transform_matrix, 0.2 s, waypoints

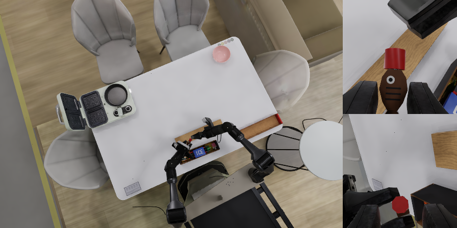R 387 -17 171, 13 83 -54, -20 -52 -83, 31. L 365 46 146, 32 -74 -59, -85 -50 17, 20. Camera 401 135 1497, 13 -5 -99, -42 -91 -1
right matrix: 0.971 -0.198 0.133 0.387 -0.219 -0.516 0.828 -0.017 -0.095 -0.833 -0.545 0.171; gripper: 0.031
left matrix: 0.420 -0.849 0.320 0.365 -0.449 -0.501 -0.740 0.046 0.788 0.167 -0.592 0.146; gripper: 0.020

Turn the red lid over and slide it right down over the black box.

right matrix: 0.924 -0.297 0.242 0.393 -0.372 -0.540 0.756 -0.056 -0.094 -0.788 -0.609 0.168; gripper: 0.032
left matrix: 0.425 -0.846 0.321 0.365 -0.452 -0.506 -0.734 0.048 0.784 0.167 -0.598 0.142; gripper: 0.015
